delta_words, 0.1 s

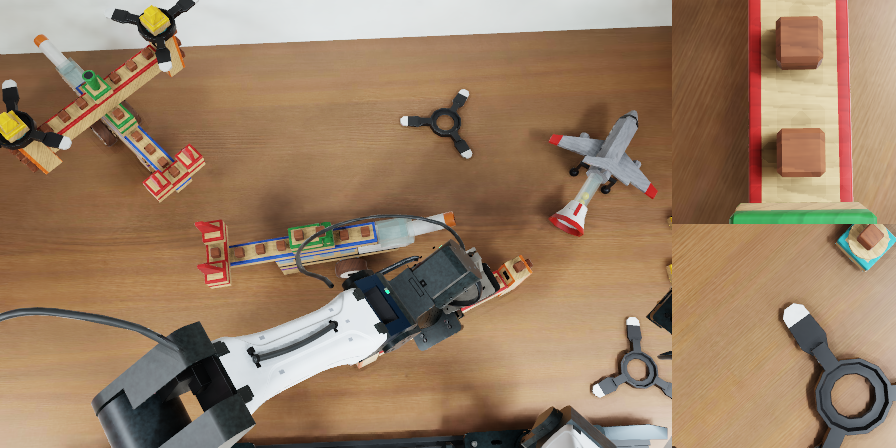R 429 682 143, 28 91 32, 75 0 -66, 56. L 149 798 184, 45 86 24, 45 2 -89, 31. Camera 893, -1 93 36, 100 1 0

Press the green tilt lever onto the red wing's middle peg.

R right 0 open 1 L left 3 down 6 near 2 tipnear 1 tipleft 1 close 31
